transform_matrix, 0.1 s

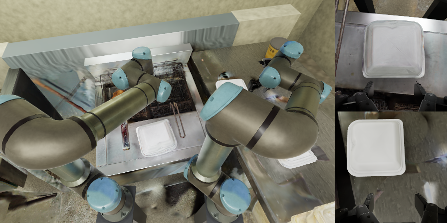R 515 -460 206, 17 1 -98, 7 -100 0, 69. L 422 97 181, -17 -5 -98, -30 95 1, 69. Camera -150 -7 982, 57 2 -82, 1 -100 -1
right matrix: 0.983 0.069 0.173 0.515 0.067 -0.998 0.013 -0.460 0.174 -0.001 -0.985 0.206; gripper: 0.069
left matrix: -0.937 -0.303 -0.174 0.422 -0.300 0.953 -0.045 0.097 0.180 0.010 -0.984 0.181; gripper: 0.069

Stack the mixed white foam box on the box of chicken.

right matrix: 0.983 0.067 0.174 0.515 0.066 -0.998 0.012 -0.459 0.174 -0.001 -0.985 0.206
left matrix: -0.931 -0.303 -0.203 0.453 -0.297 0.953 -0.062 0.114 0.212 0.002 -0.977 0.168
